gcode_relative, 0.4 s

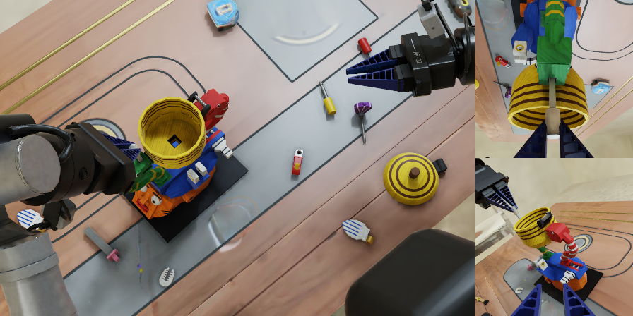R 397 -257 273, 57 81 -12, 71 -56 -42, 20. L 512 86 274, 8 -53 -85, 99 17 -2, 13. Camera 142 183 1201, 26 -21 -94, -63 -78 0

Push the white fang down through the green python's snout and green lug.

T1 G91 G1 X0.0 Y0.0 Z0.0 A0.0 B0.0 C0.0 S19.9
T2 G91 G1 X-1.0 Y-0.5 Z-4.1 A0.1 B-0.3 C-0.6 S0.0
